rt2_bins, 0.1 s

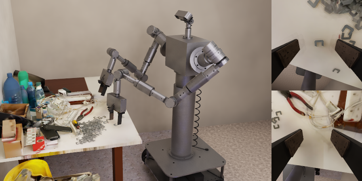R 497 -249 108, 37 2 -93, 4 -100 0, 61. L 493 88 38, 8 3 -100, 32 -95 0, 78. Camera 937 1677 839, -32 -88 -34, -94 34 0

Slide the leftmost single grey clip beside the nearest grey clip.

0 128 128 128 128 128 128 59 127 127 127 126 132 130 0
